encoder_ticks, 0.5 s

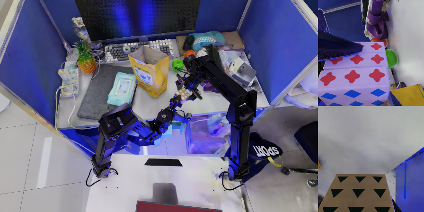R joints 27 117 105 -69 -13 73, 368 -74 120, 1 25 -97, -71 -68 -18, 57. L joints -58 114 42 66 -30 101, 338 -44 120, 89 -44 -12, -1 25 -97, 57. Camera -167 28 949, 49 2 -87, 3 -100 -1
2357,3383,3244,1262,1906,2876,57,1393,3341,2525,2794,1703,3193,57

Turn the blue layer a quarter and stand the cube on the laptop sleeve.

2357,3383,3244,1262,1905,2874,15,1397,3274,2552,2600,1710,2899,16
